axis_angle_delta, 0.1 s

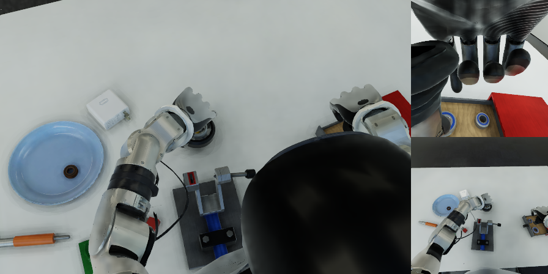R 283 -259 61, -2 -8 -100, -99 15 1, 32, tips -6 -68 136, -7 -114 134, 5 -76 88, 19 -80 85, 30 -85 75. L 376 4 27, 17 12 -98, 57 -82 -1, 69, tips -10 57 138, -10 141 132, 7 79 84, 22 81 85, 36 82 77. Camera -32 94 714, 48 -14 -86, -27 -96 0

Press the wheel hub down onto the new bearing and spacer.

right position: 0.0 0.0 0.0; gripper: 3.4; thumb: 0.0 0.0 0.0; index: 0.0 0.0 0.0; little: 0.0 0.0 0.0
left position: -0.1 0.1 -0.4; rotation: 0.36 0.81 0.47 0.5; gripper: 5.0; thumb: 0.0 0.0 0.0; index: 0.0 0.0 0.0; ring: 0.0 0.0 0.0
